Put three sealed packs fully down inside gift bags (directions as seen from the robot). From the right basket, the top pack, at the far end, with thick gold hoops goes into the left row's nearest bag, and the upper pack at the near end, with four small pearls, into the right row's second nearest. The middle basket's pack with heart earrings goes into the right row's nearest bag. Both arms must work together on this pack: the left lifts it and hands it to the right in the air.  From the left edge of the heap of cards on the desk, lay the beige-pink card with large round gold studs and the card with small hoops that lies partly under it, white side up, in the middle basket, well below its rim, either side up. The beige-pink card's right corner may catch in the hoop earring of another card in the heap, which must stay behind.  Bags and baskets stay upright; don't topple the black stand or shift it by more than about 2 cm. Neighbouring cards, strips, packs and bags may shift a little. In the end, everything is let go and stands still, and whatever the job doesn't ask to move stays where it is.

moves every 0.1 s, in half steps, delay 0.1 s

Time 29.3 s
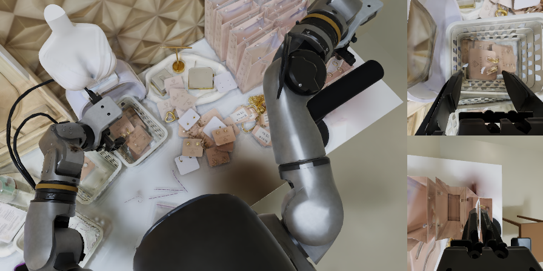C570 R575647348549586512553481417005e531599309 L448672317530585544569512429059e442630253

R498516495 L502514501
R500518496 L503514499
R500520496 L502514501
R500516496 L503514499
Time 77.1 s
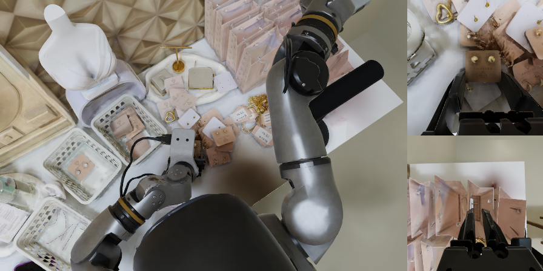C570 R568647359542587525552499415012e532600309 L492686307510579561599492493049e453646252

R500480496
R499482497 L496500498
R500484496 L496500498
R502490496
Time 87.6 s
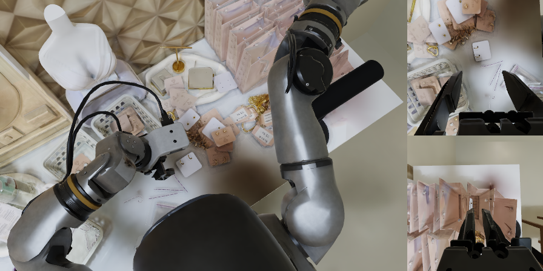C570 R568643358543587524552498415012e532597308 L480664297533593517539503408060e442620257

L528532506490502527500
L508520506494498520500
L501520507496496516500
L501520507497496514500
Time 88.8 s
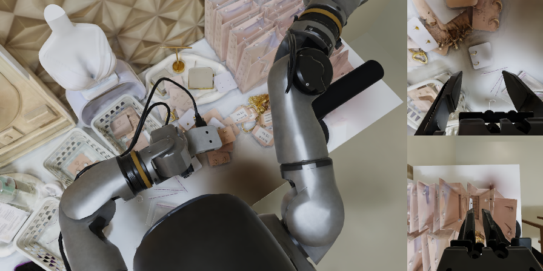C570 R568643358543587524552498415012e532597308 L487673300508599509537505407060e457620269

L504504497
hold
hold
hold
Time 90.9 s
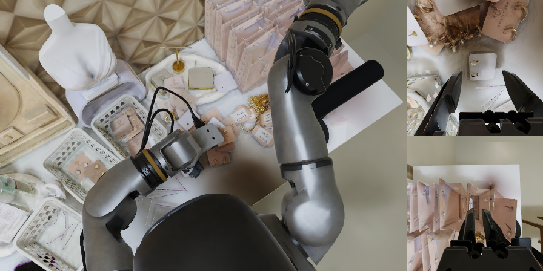C570 R568643358543587524552498415012e532597308 L490682300506599510558505419060e463627270

L500520500e501494503
L500518500e501492503
L505516496
L502514496
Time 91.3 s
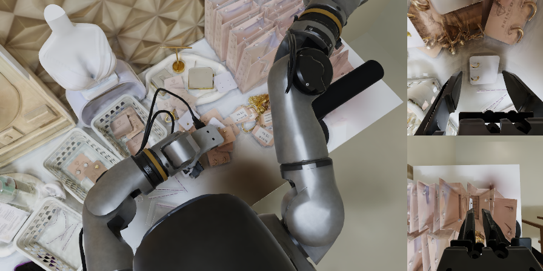C570 R568643358543587524552498415012e532597308 L490685301505599510558505419060e464627270

L501512498
L504512497
L504514497
L503510495
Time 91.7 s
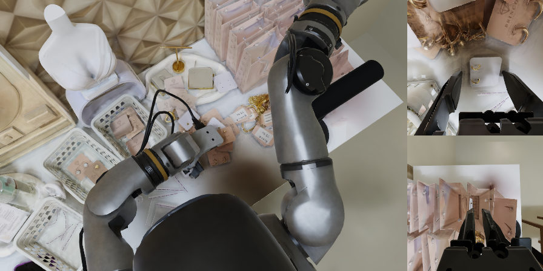C570 R568643358543587524552498415012e532597308 L490686301505599510558505419060e464627270

L500500500500500500500
hold
L500500500
hold
L501500498500500500495
L500500500500500500495
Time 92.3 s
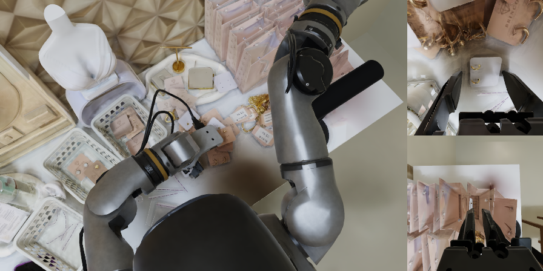C570 R568643358543587524552498415012e532597308 L490686301505599510559505419059e464627270

L501500498500500500494
L501500498498500499494
L501500498498500499494
L501500498498500499494
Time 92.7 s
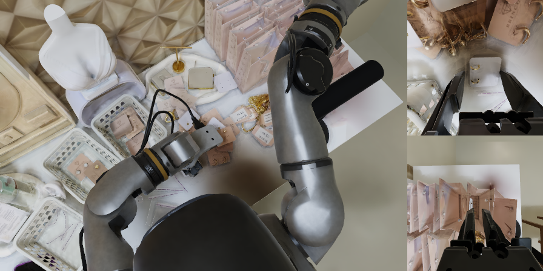C570 R568643358543587524552498415012e532597308 L489686301505599510559505419051e464627270

L500500500500500500494
L500500500500500500494
L500500500500500500494
L500500500500500500494
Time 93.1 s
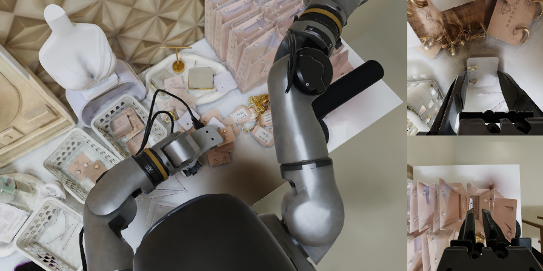C570 R568643358543587524552498415012e532597308 L490686301505599510559505419044e464627270

L500500500500500500495
L500500500500500500495
L501486498500500500507
L500472496
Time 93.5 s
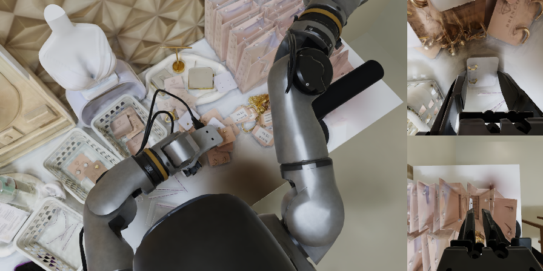C570 R568643358543587524552498415012e532597308 L489686301505599510559505419044e464626270

L502446492
L503430490
L503420490
L504420488e493444505
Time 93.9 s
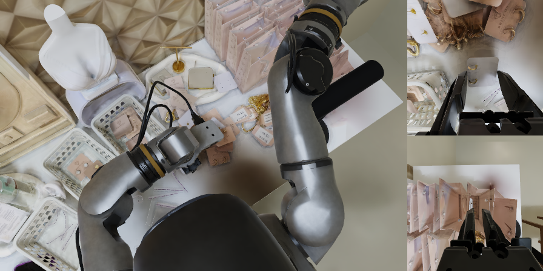C570 R568643358543587524552498415012e532597308 L489677301505599511559506419044e463622271

L502448492e494458503
L506478489
L504500493
hold
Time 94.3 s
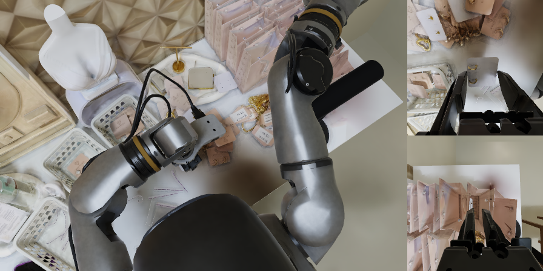C570 R568643358543587524552498415012e532597308 L490668300505599510558506419044e462616271

hold
hold
L481470524505496487500
L461438547510494473500
L441434557514490473500
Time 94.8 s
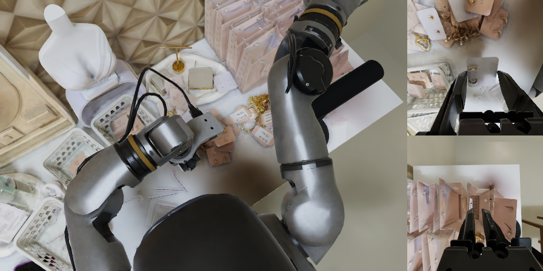C570 R568643358543587524552498415012e532597308 L488665301510599511561503421044e460614270

L443454544510490476500
L437468537509488482500
L427478531508488489500
L419486525506488494500
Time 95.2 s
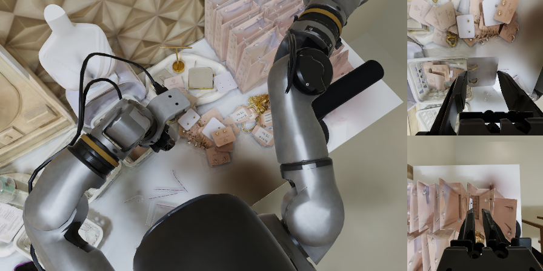C570 R568643358543587524552498415012e532597308 L477658308523596517566498425044e451607265

L413494519504488497500
L411500510503490499500
L409504501502492501500
L410508495501492503500
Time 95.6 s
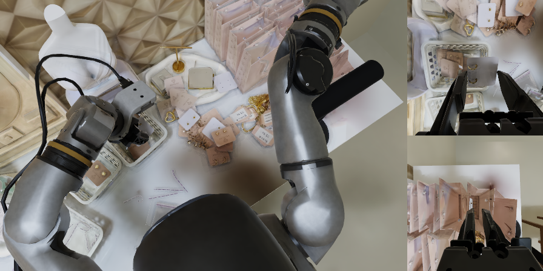C570 R568643358543587524552498415012e532597308 L464657310525595520571496430044e446606261

L412512487499494506500
L412514483496494507500
L412516478496496507500
L439510486497498505500
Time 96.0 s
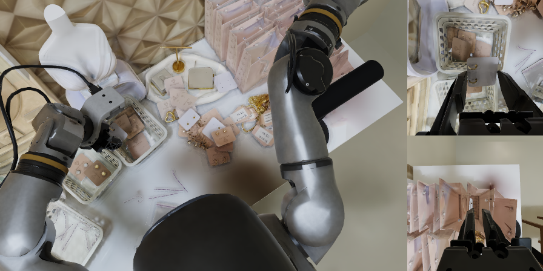C570 R568643358543587524552498415012e532597308 L450659308523595520574496433044e442607257

L439512483499498506500
L435516477496498507500
L420522471495496509500
L431534477495498509500
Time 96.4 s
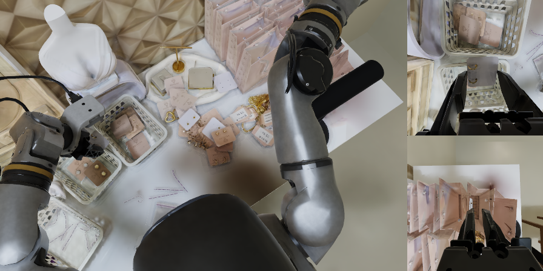C570 R568643358543587524552498415012e532597308 L439662304521596518575496434044e440609254

L442546481496498507500
L463532489
L477532497
L487534500
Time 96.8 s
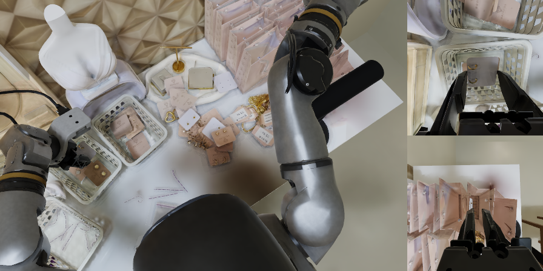C570 R568643358543587524552498415012e532597308 L432669301519597516576496435044e439613254

L488542498
L487522500
L487518502
L488518501
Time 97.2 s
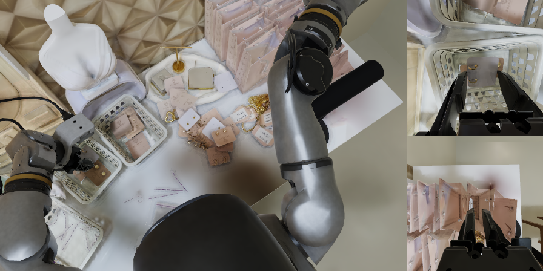C570 R568643358543587524552498415012e532597308 L432675301520597516575495435044e440616254

L488520501
L487516500
L488514501
L489514499
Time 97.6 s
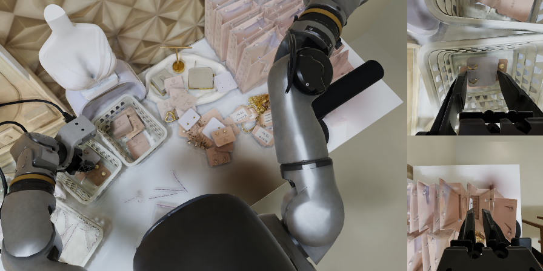C570 R568643358543587524552498415012e532597308 L431678301520597516575495435044e440619255

L491514500
L491510500
L491506500
L489500499
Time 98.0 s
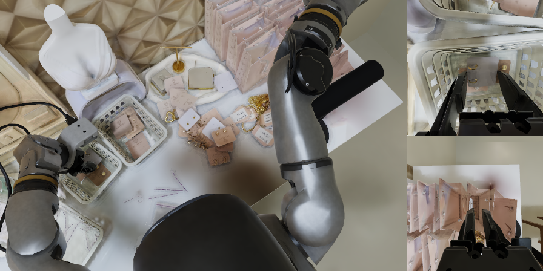C570 R568643358543587524552498415012e532597308 L431681301520597516576496435044e441620256

L491500500
L491500500
L491500500
L494500499
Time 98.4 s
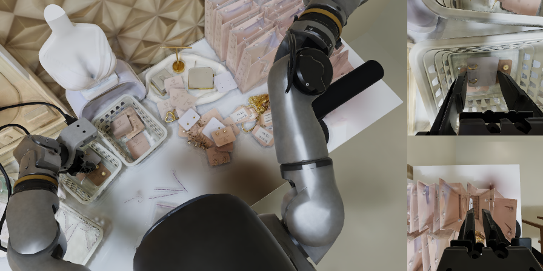C570 R568643358543587524552498415012e532597308 L431681301519597517576496435044e441620256

L496500498
hold
hold
hold
